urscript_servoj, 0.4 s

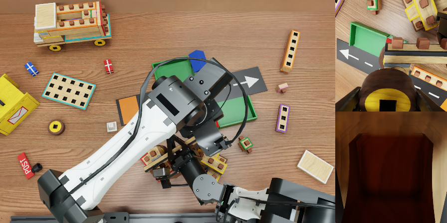R joints 67 93 12 72 37 -106, 226 21 139, 87 49 -10, -10 37 92, 27. L joints -48 101 103 -72 7 103, 246 -56 240, 15 -33 -93, -44 82 -36, 51. Camera 31 40 899, 34 -1 -94, -2 -100 0
servoj([1.1756, 1.6158, 0.2093, 1.2608, 0.6487, -1.8555]) # right
rq_move(180) # right
servoj([-0.8330, 1.7582, 1.7957, -1.2651, 0.1182, 1.7932]) # left
rq_move(117) # left

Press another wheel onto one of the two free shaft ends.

rq_move(255) # right
servoj([-0.8313, 1.7205, 1.7192, -1.2227, 0.1246, 1.7879]) # left
rq_move(227) # left
